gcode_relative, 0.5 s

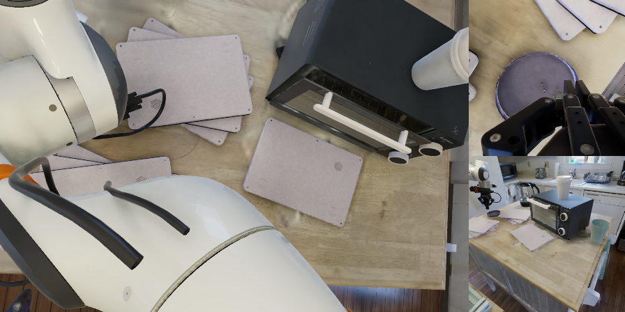R 587 348 76, -14 13 -98, -42 89 18, 8. Camera 454 202 735, 7 -26 -96, -3 -97 26

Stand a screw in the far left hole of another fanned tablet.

G91 G1 X11.7 Y-3.4 Z-4.8 A-3.2 B-4.3 C10.2 S8.3
